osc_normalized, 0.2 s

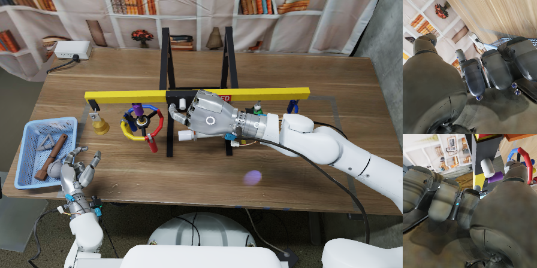R 445 47 368, 77 44 -46, 6 -77 -64, 56, tips -62 -127 238, -60 -193 237, -27 -142 137, -6 -144 132, 16 -145 128. L 424 364 139, 88 -43 -22, 39 90 -21, 41, tips -51 144 228, -50 195 228, -21 153 128, -1 156 123, 20 157 118. Camera 0 -1 1015, 50 1 -87, 2 -100 0

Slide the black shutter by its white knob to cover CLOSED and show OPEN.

[0.037, 0.017, -0.018, -0.001, -0.003, -0.001, -0.25, 0.000, 0.000, 0.000, 0.000, 0.000, 0.000, 0.000, 0.000, 0.000, 0.000, 0.000, 0.000, 0.000, 0.000, 0.000, 0.000, 0.000, 0.000, 0.000, 0.000, 0.000, 0.09, 0.000, 0.000, 0.000, 0.000, 0.000, 0.000, 0.000, 0.000, 0.000, 0.000, 0.000, 0.000, 0.000, 0.000, 0.000]
